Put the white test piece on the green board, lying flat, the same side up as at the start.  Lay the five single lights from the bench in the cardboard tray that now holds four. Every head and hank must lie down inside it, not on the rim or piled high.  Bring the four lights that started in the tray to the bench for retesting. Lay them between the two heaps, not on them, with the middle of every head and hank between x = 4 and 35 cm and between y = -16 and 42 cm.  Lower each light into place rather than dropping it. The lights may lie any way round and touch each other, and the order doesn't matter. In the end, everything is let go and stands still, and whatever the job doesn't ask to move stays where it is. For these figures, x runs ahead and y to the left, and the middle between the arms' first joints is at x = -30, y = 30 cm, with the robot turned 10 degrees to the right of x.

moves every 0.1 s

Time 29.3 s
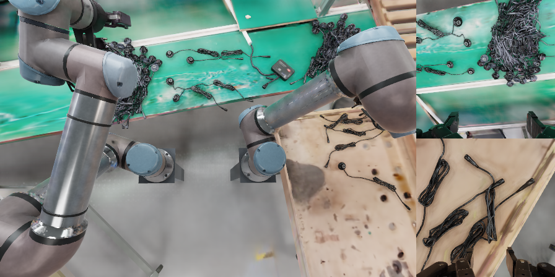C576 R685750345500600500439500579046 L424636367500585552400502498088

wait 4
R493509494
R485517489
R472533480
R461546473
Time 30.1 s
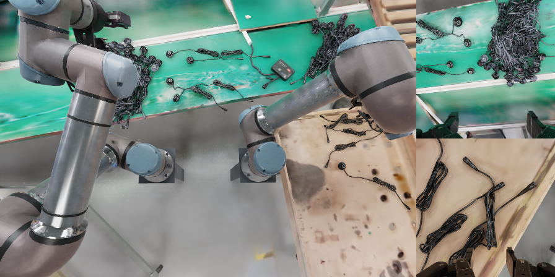C576 R682754343500600500439500579046 L424636367500585552400502498088

R464551475
R470553479
R480549486
R488545491
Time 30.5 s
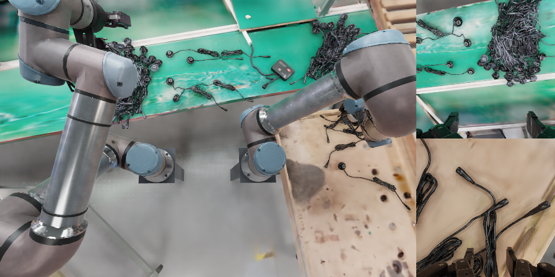C576 R675766338500600500439500579046 L424636367500585552400502498088

R493532495
R496521497
R498512498
R499506499
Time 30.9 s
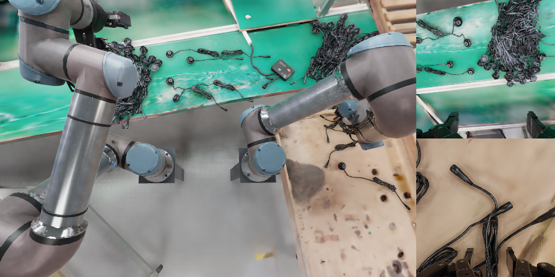C576 R674772337500600500439500579046 L424636367500585552400502498088

R499503499
hold
hold
hold
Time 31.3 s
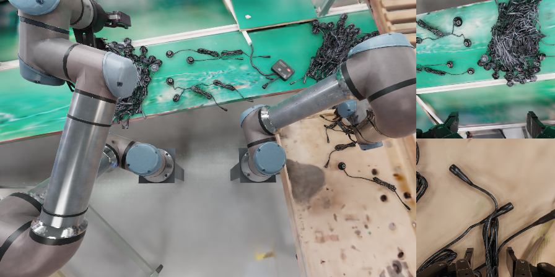C576 R673773337500600500439500579046 L424636367500585552400502498088

hold
hold
R500499500500500500460
R501499500500500500460
R500499500500500500460
